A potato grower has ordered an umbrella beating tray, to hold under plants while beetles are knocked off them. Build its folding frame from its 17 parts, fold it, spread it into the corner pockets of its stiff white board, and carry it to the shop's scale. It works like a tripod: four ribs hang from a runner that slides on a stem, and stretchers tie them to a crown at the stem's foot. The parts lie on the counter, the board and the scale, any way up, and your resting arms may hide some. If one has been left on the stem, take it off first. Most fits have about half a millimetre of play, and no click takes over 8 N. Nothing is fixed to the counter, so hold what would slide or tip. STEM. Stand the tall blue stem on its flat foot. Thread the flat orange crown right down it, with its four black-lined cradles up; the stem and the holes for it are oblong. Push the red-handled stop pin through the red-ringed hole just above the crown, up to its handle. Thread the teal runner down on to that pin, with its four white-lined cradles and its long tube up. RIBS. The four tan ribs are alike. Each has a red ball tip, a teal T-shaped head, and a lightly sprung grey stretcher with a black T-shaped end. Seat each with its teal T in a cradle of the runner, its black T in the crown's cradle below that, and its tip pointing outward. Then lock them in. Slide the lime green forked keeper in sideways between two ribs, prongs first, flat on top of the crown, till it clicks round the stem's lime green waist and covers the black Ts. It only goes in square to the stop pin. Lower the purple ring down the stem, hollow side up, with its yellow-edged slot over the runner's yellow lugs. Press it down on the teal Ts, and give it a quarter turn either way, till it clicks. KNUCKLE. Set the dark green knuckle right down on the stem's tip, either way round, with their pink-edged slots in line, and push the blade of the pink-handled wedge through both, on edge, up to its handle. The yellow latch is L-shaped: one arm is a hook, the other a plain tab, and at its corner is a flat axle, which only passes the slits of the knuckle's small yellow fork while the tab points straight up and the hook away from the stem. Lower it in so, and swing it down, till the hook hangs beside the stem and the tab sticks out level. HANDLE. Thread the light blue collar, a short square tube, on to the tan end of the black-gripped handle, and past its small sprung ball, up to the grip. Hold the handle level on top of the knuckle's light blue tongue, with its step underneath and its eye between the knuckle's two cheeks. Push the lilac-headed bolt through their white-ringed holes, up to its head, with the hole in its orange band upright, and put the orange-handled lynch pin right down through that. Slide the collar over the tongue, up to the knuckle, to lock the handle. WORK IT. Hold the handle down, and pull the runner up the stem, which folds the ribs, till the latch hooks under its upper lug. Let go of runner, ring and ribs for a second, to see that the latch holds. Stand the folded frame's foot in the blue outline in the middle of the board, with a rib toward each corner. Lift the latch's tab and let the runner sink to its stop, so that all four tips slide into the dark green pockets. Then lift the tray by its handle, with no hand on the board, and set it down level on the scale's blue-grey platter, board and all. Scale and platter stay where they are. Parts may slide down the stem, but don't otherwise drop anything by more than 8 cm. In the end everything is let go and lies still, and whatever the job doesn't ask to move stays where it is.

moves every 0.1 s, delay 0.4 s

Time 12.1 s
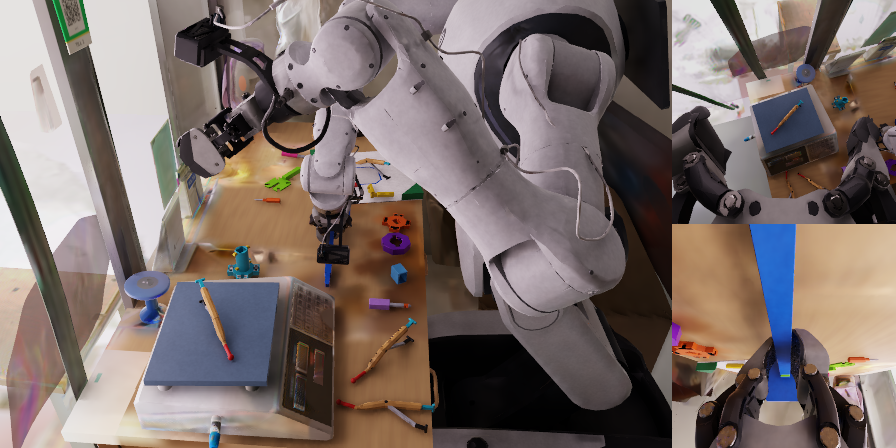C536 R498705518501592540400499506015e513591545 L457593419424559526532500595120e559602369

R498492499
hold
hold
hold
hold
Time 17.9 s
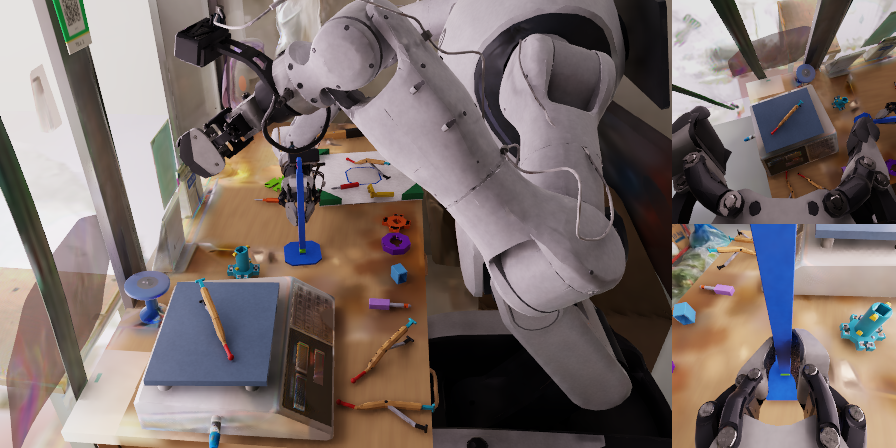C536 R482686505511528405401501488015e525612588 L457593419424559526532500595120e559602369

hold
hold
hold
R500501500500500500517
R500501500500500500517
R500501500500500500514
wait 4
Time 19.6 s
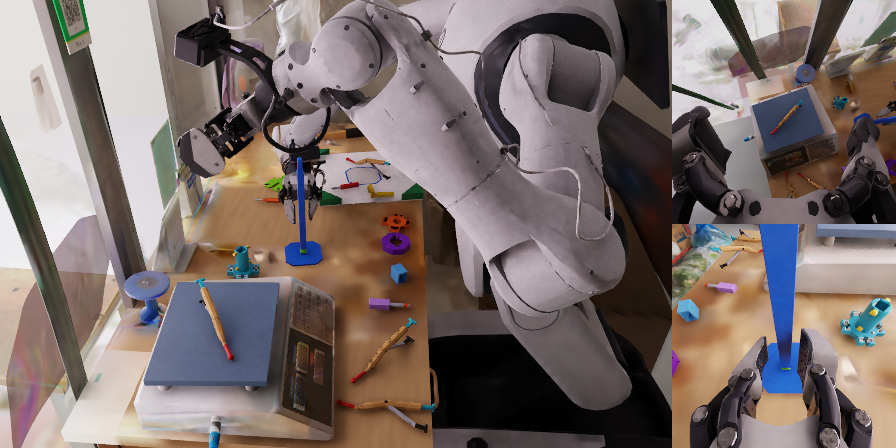C536 R482686508512528405401501488031e526611589 L457593419424559526532500595120e559602369

R498497508e497492500
R498498507e496492499
R498498507
R498498507
R498498507
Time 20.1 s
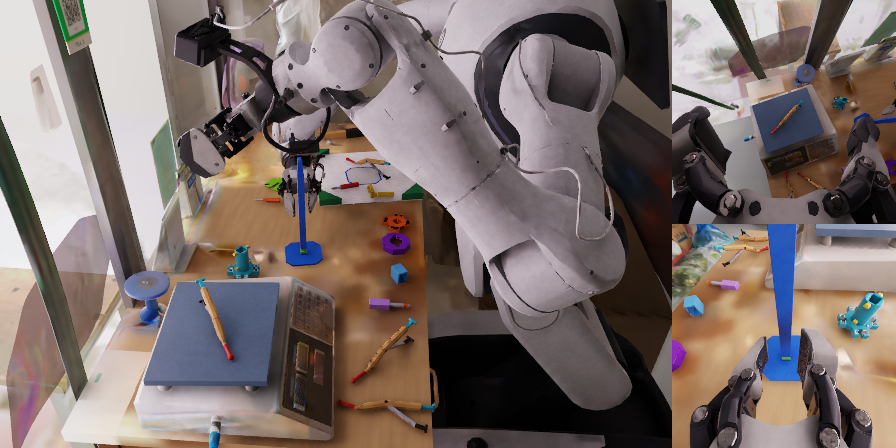C536 R482684512512528405401501488031e526610591 L457593419424559526532500595120e559602369

R498499505
R499499502
hold
hold
hold
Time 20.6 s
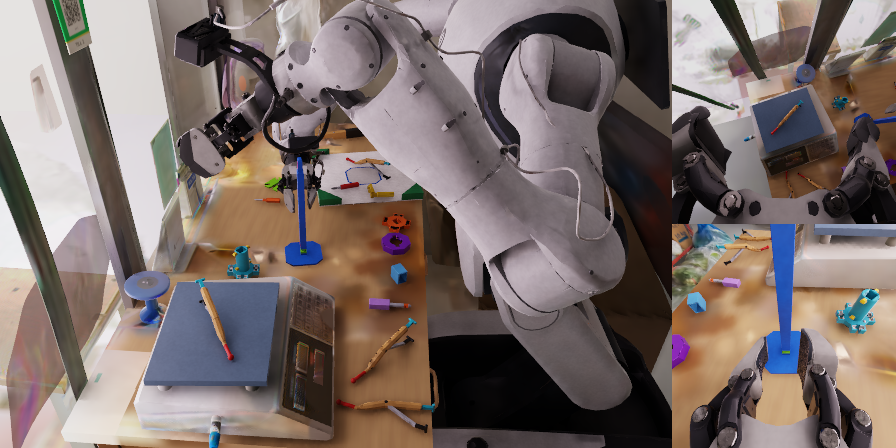C536 R481683515512528405401501488031e526607592 L457593419424559526532500595120e559602369

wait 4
R502494512505501500500
R504489524510502499500
R506483531512504500511
R510482530514504500511
R508485521510502500507
R510485516511503500513
R516488518516504499512
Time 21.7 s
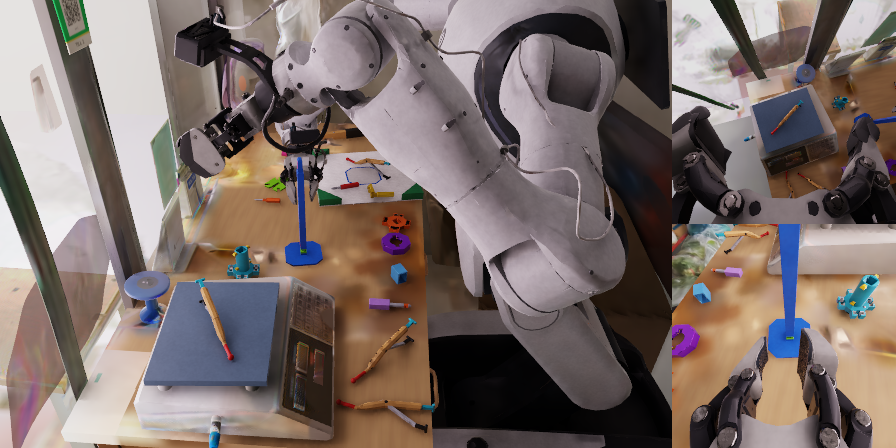C536 R482682522510538408401503491033e528601599 L457593419424559526532500595120e559602369

R521487515517504499517e520463518
R522489510517504500512e518466513
R525493505518504500518
R526495501518504500512
R529499498517503499517
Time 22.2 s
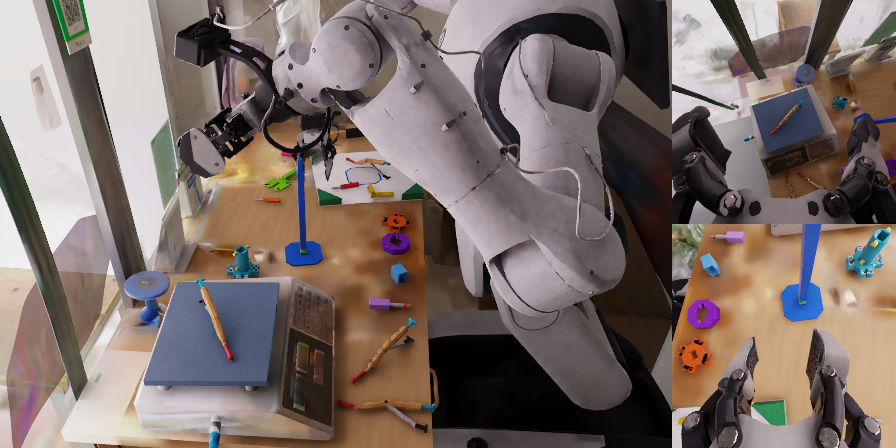C536 R489676534505561421400507499054e537585612 L457593419424559526532500595120e559602369

R530502496517503499512
R533506494518503499507
R535509493518503499500e491497492
R523506495510501499500e494503496
R523509494508501498500
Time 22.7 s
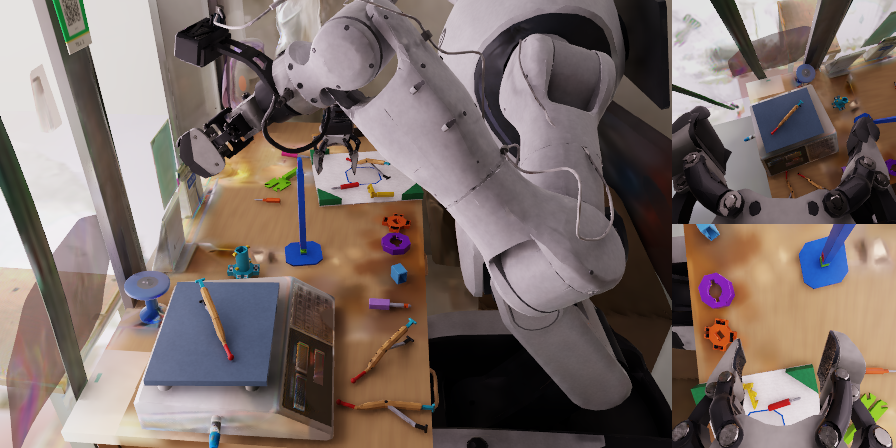C536 R502676536500584446401506510081e543572615 L457593419424559526532500595120e559602369

R526515498513504499500
R529513495510501498500
R528515497509501498500
R528519500511502499500
R531520499511501498500e480519482
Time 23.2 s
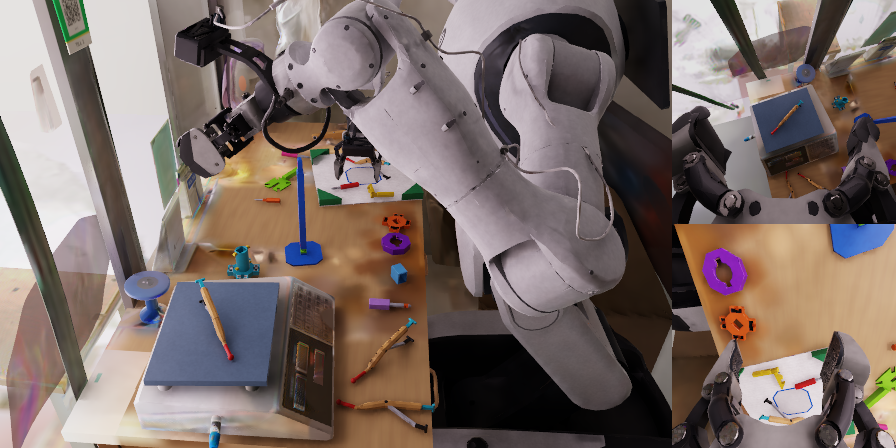C536 R515681536498595469402504518085e539570611 L457593419424559526532500595120e559602369

R521513498507501499500e488516489
R516511498504501499500
R514512501504500499500
R515512501504500499500
R512510501504501500500
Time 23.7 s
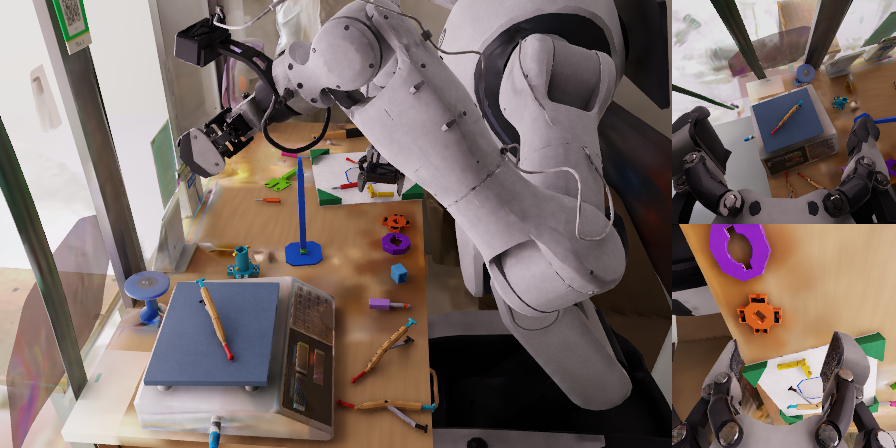C536 R528689536499599488403502523085e529575603 L457593419424559526532500595120e559602369

R510508501503500500500
R509506501502500499500
R507505501502500499500
R506505500
R505505500502500500500
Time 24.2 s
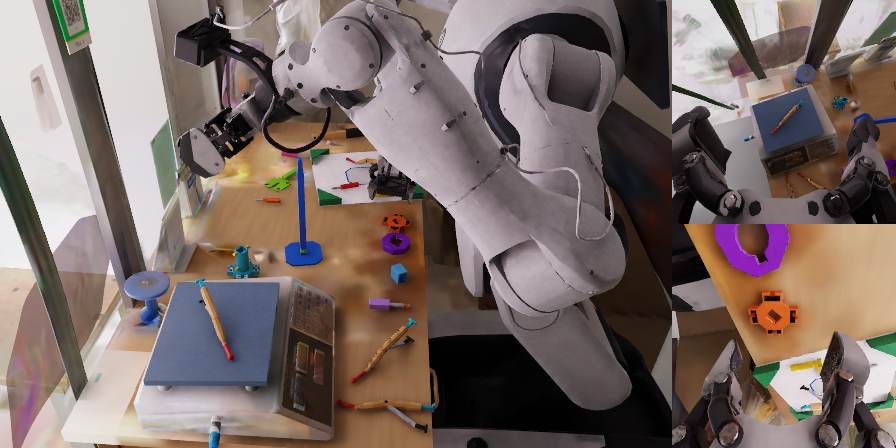C536 R534694536499600496403500525085e525580599 L457593419424559526532500595120e559602369

R505505501
R505505500502500500500
R503503500
hold
hold
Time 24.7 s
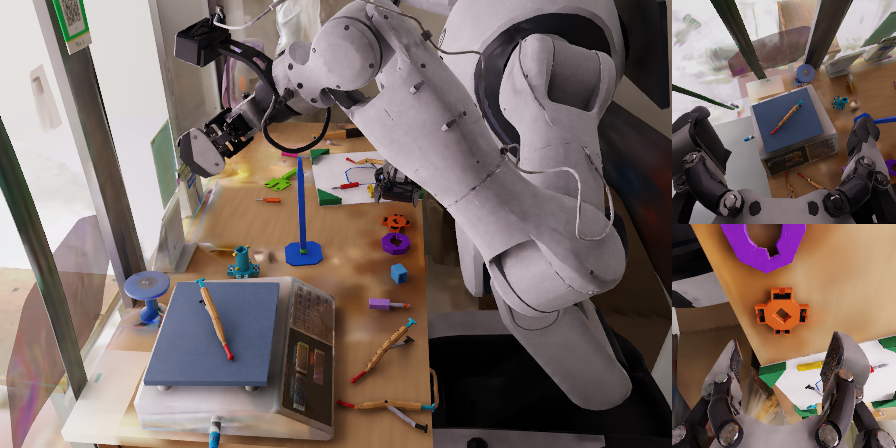C536 R537696537500600499403500525085e524582596 L457593419424559526532500595120e559602369

hold
R499510499
R499519500
R500520501
R500512501
R500510500
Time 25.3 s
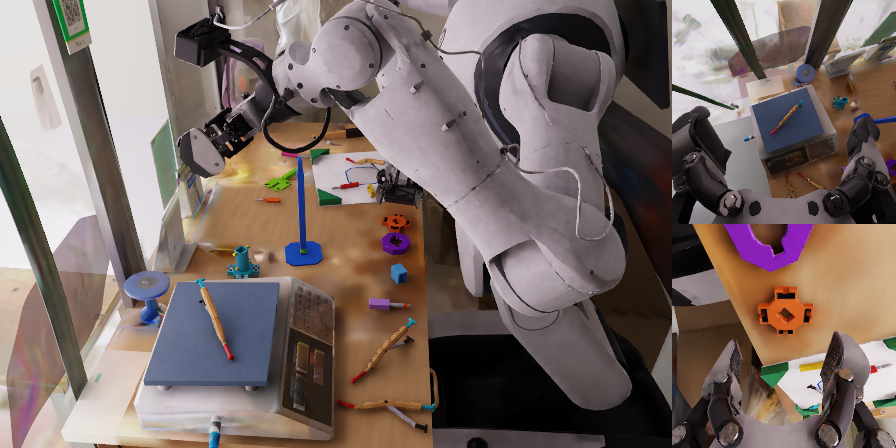C536 R538698537500600500403500525085e523583595 L457593419424559526532500595120e559602369

R500510500
R501510500
R500508500
R500507500e502507502
R500507500e502507502
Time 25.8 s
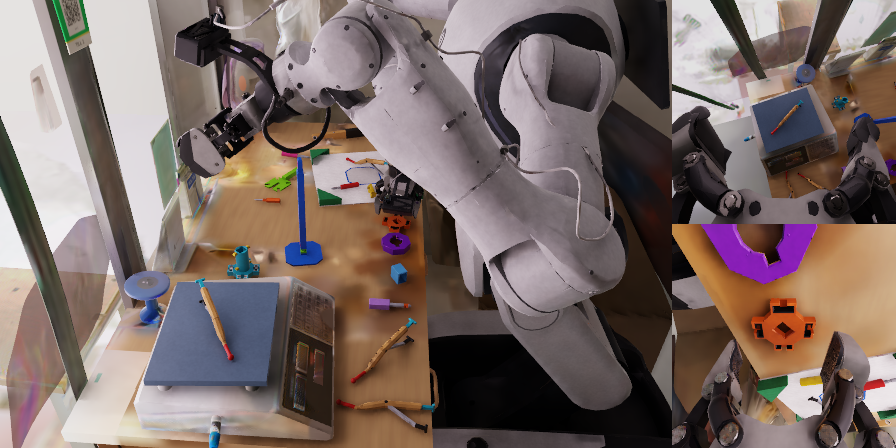C536 R538705537500600501403500525085e522588593 L457593419424559526532500595120e559602369

R500506500
R500506499
R500504499
R500502499499501500467
R499501499499501500467
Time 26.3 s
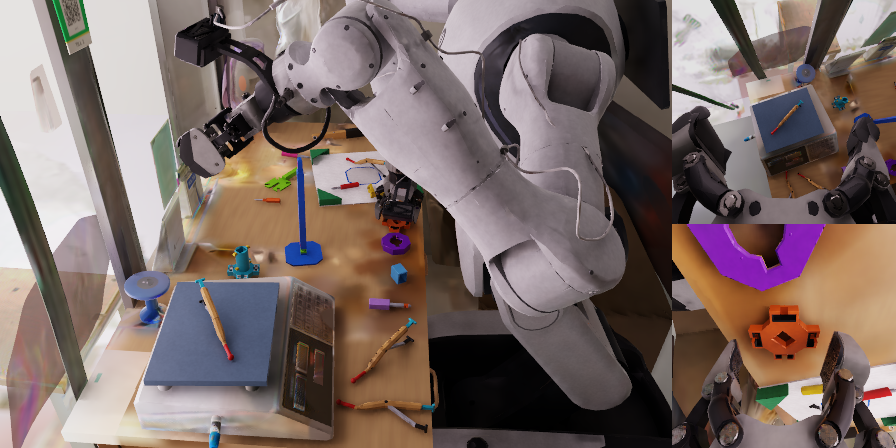C536 R538709538500600501403500525085e522592593 L457593419424559526532500595120e559602369

R500501500500500500479
R500500499500500500487
R500500499500500500487
R500500500500500500487
hold
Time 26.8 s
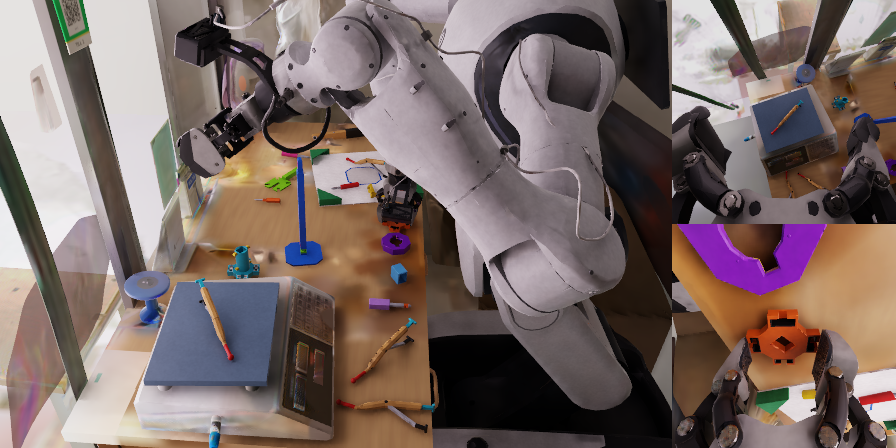C536 R538710537500600500403500526066e522592593 L457593419424559526532500595120e559602369

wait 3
R500495500
R500489500
R499476500
R498467499
R498478499
R498492499
hold
hold
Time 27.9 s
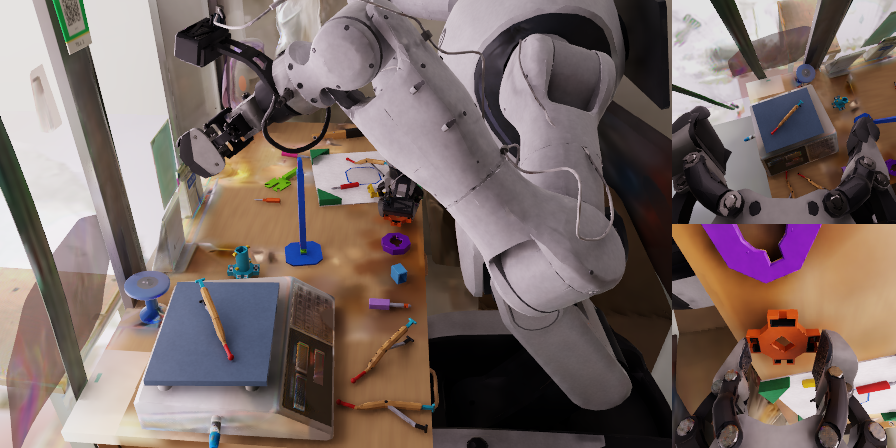C536 R538704538501600501403500526066e522589594 L457593419424559526532500595120e559602369

hold
R498487499500501500490
R496474497
R489460493499503501490
R485452490499505501490
R480450486499505502490
R477452484499504502490e508484507
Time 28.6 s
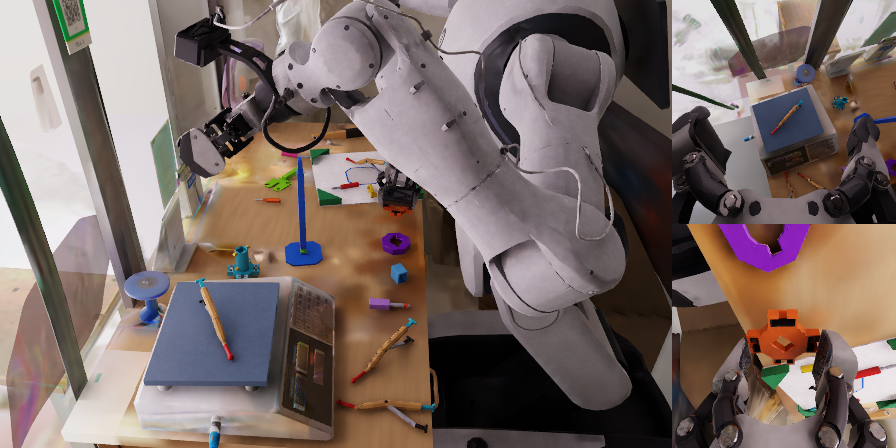C536 R538697537501600501404500527066e524584596 L457593419424559526532500595120e559602369

R474454482500504502490e504488503
R472456479499506502490
R467459477499506502490
R465462476500505502490
R462466474500505502490
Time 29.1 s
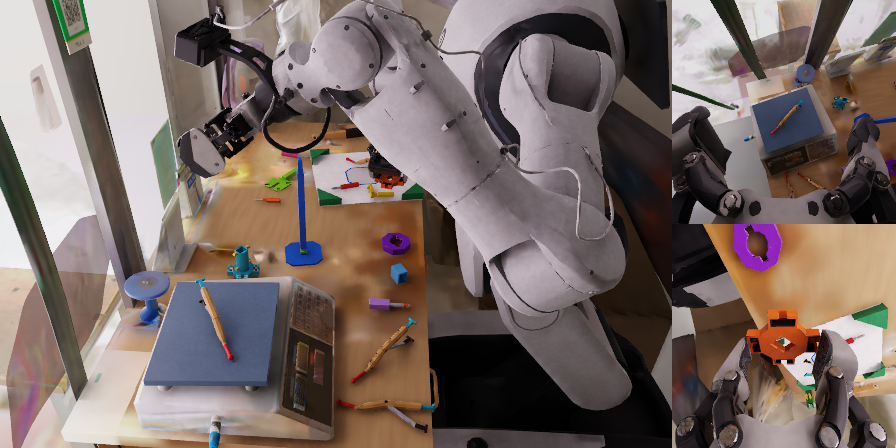C536 R530674532501600501406501535066e527573599 L457593419424559526532500595120e559602369

R461469474499506502490
R464476477499506501490
R467482480500505501490
R470485483500505501490e494485478
R469488484500505501490e495484478
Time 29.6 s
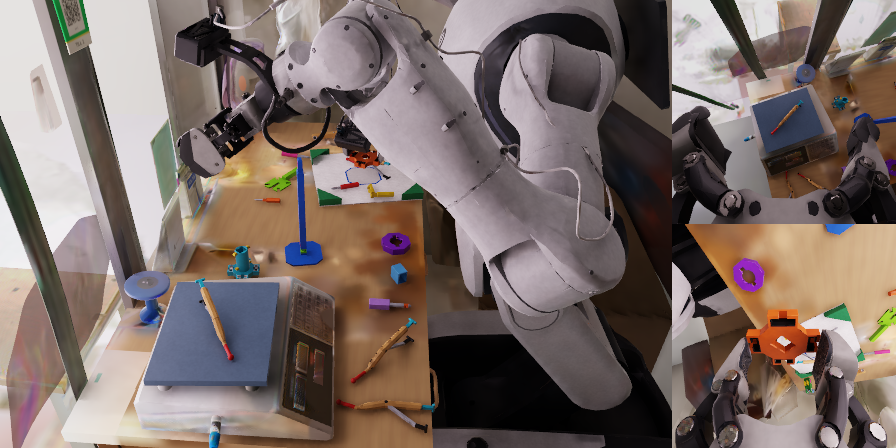C536 R514655521500600501410500544066e524566593 L457593419424559526532500595120e559602369

R466490487501505501490
R470493488500505501490
R481496492500504501490
R485499496500503500490e499492488
R484501497500503500490e499491488
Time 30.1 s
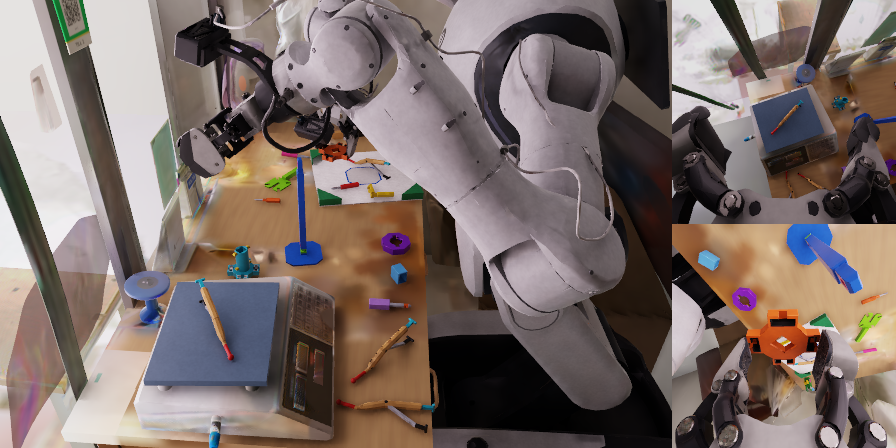C536 R498647512500600501415499552066e521561583 L457593419424559526532500595120e559602369

R481500500501504501490
R486500499
R489500499500502500490
R492501499
R493502499e501492492
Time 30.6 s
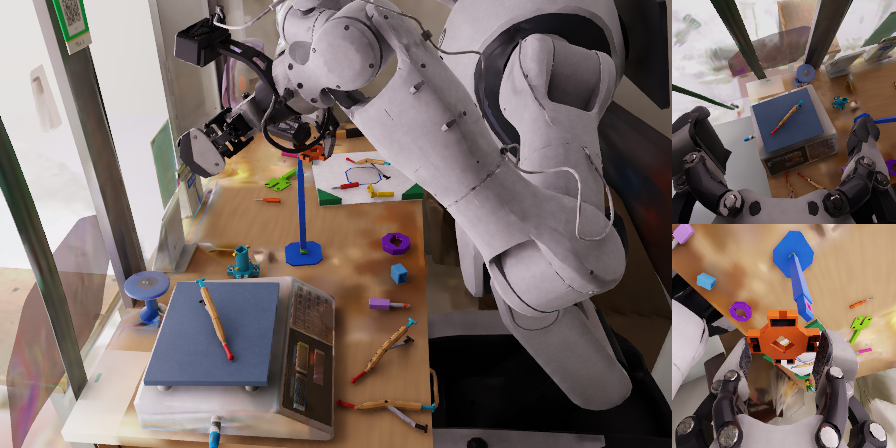C536 R488645509499600501418498558066e519558576 L457593419424559526532500595120e559602369

R494502500500502500490e502490491
R492499501
R492499500
R494500499
R497501500
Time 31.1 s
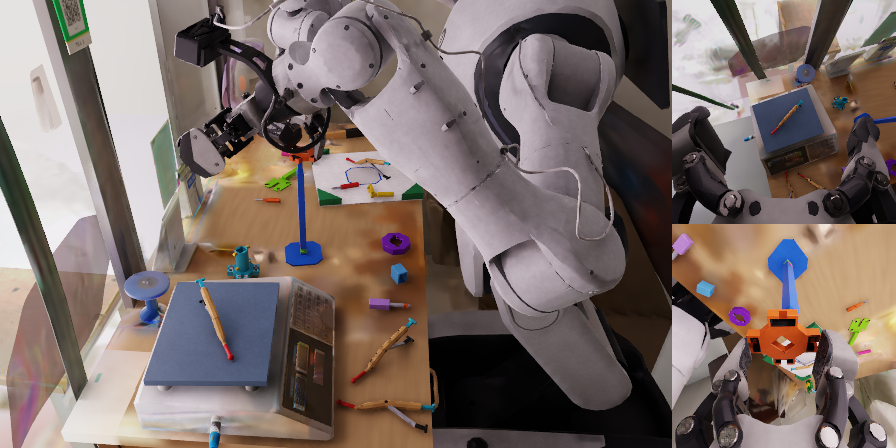C536 R484646508500600501420499560066e519558573 L457593419424559526532500595120e559602369

Re501496496
Re501496497
hold
hold
hold
